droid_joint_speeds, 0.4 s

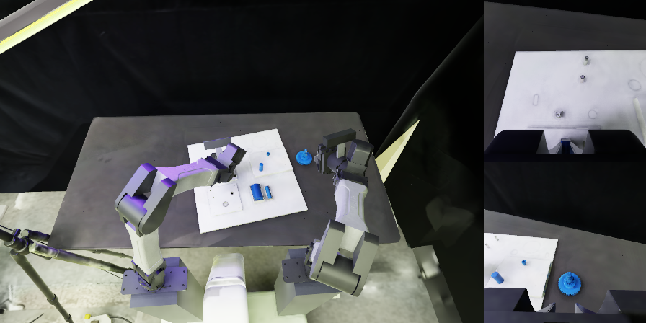R joints -27 65 37 -4 -37 -20, 325 -311 140, 87 23 -42, 26 -97 0, 26. L joints -41 105 64 -16 -34 -40, 352 31 36, 70 12 -71, 16 -99 -1, 9. Camera -196 -26 926, 56 -2 -83, -6 -100 -2

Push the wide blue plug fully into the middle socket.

[0.00, 0.00, 0.00, 0.00, 0.00, 0.00, 0.64, 0.02, 0.00, 0.00, 0.03, -0.01, 0.01, 0.64]
